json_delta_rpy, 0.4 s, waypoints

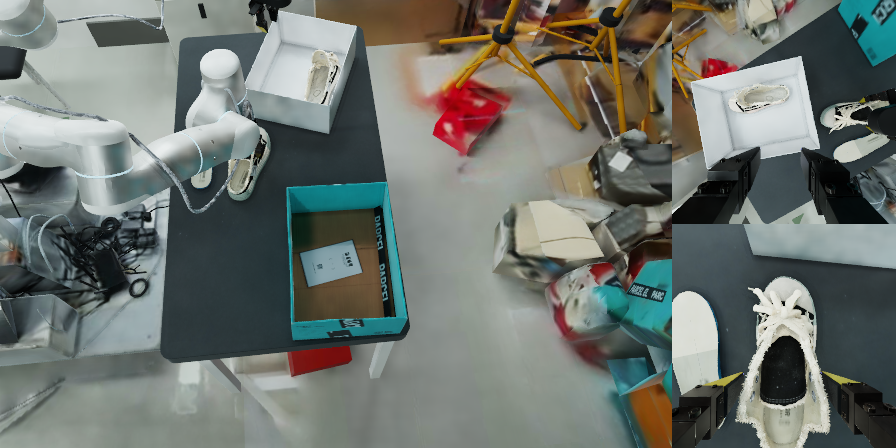R 715 23 82, 0 0 -100, 97 -26 0, 84. L 822 293 337, 3 5 -100, -51 -86 -6, 45. Camera 937 -920 1392, 3 46 -89, 100 -7 0

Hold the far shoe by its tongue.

{"right": {"position": {"x": -2.2, "y": -4.8, "z": 33.6}, "rotation": {"roll": -0.3, "pitch": -0.3, "yaw": -0.1}, "grip": 1.00}, "left": {"position": {"x": 0.0, "y": 0.2, "z": -0.2}, "rotation": {"roll": -0.3, "pitch": -0.1, "yaw": -0.2}}}
